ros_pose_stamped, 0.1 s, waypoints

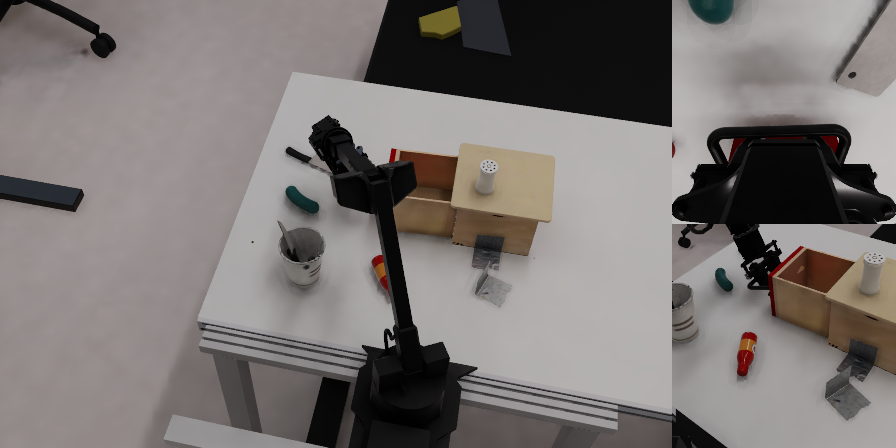R 378 130 43, 1 -43 -90, 100 0 1, 31. Camera -529 -17 1118, 60 13 -79, 21 -98 -1
pose: {position: {x: 0.3780, y: 0.1297, z: 0.0427}, orientation: {x: 0.691, y: 0.689, z: -0.152, w: 0.157}}
gripper: {position: 0.0307}

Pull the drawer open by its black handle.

pose: {position: {x: 0.3751, y: 0.1347, z: 0.0777}, orientation: {x: 0.688, y: 0.692, z: -0.157, w: 0.153}}
gripper: {position: 0.0300}
